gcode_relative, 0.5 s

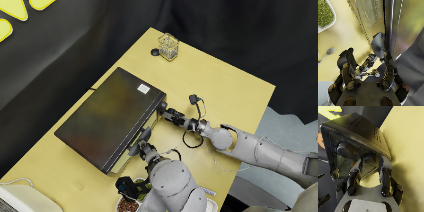R 471 -190 79, 99 12 -7, 0 -52 -85, 47. L 426 2 185, 54 -19 -82, 77 -28 57, 83. Camera 327 67 765, 25 -36 -90, -83 -56 0

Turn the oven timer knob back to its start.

T1 G91 G1 X0.2 Y0.7 Z0.8 A0.0 B0.0 C0.0 S28.6
T2 G91 G1 X0.0 Y0.0 Z0.0 A0.0 B0.0 C0.0 S84.1
